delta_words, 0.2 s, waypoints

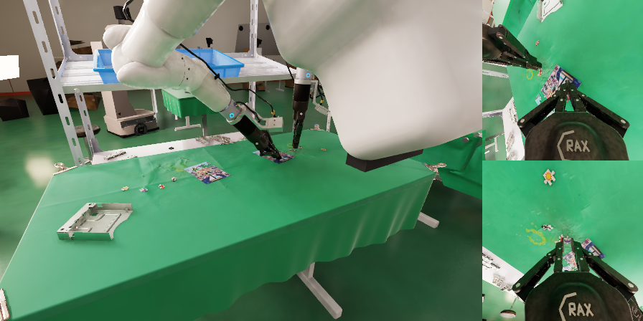R 224 349 956, -2 100 -1, -7 -1 -100, 17. L 143 366 865, 63 71 32, -14 50 -85, 0. Camera 381, 0 40 92, 100 0 0

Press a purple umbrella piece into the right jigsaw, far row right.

R left 22 away 4 cw 9 close 14
